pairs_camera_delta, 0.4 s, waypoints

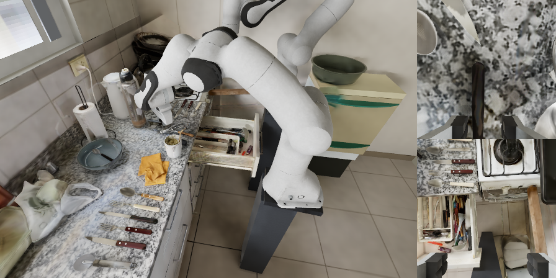R 112 -465 1123, 0 75 66, 23 -64 73, 75. L -254 -96 1117, 1 75 66, 60 52 -61, 31. Camera 694, 0 -75 -67

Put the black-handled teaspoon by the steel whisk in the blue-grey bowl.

R: position x=+0 y=+0 z=+0 grip=+2 | L: position x=-3 y=+4 z=+12 rotation rx=+0.5 ry=-1.1 rz=+0.4 grip=+3
